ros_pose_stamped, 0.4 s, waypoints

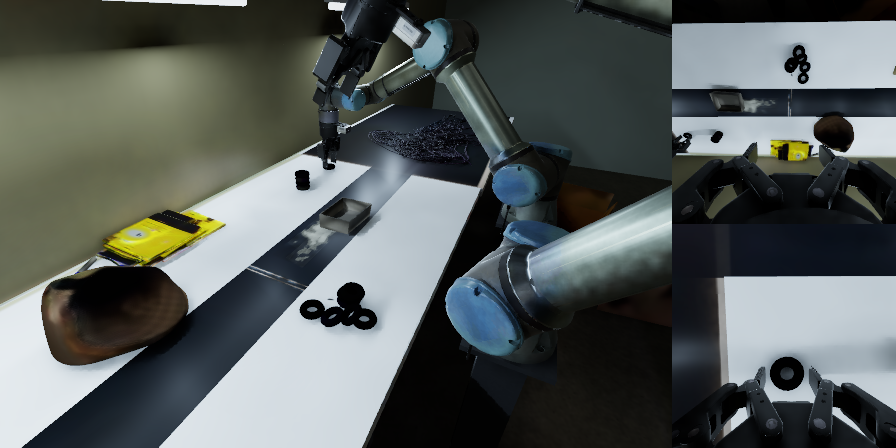R 747 -354 23, 0 0 -100, 1 100 0, 64. L 367 313 420, 47 -2 -88, 1 100 -2, 87. Camera 67 858 536, 41 -76 -50, -88 -47 0
right_pose: {position: {x: 0.7465, y: -0.3541, z: 0.0234}, orientation: {x: -0.004, y: -1.000, z: 0.000, w: 0.002}}
right_gripper: {position: 0.0642}
left_pose: {position: {x: 0.3670, y: 0.3127, z: 0.4198}, orientation: {x: 0.005, y: 0.970, z: -0.009, w: 0.242}}
left_gripper: {position: 0.0872}

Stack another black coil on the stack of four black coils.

right_pose: {position: {x: 0.7465, y: -0.3541, z: 0.0118}, orientation: {x: -0.004, y: -1.000, z: 0.000, w: 0.002}}
right_gripper: {position: 0.0591}
